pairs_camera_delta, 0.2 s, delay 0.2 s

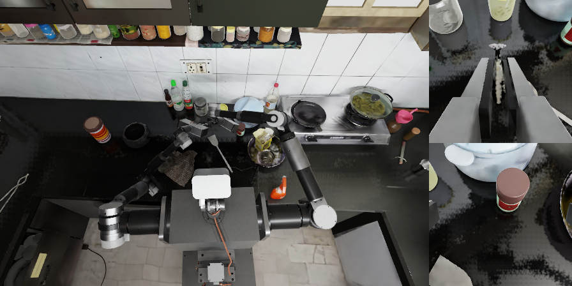R 108 -124 1387, 41 -4 91, 79 50 -34, 81. L -80 -109 1365, 33 -20 92, 90 37 -24, 6. Camera 1358, -2 -50 -87

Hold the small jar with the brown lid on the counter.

R: position x=+19 y=+35 z=+50 rotation rx=+19.9 ry=+14.8 rz=-5.1 grip=+1 | L: position x=-118 y=-20 z=+8 rotation rx=-3.2 ry=-3.4 rz=-4.3 grip=-6
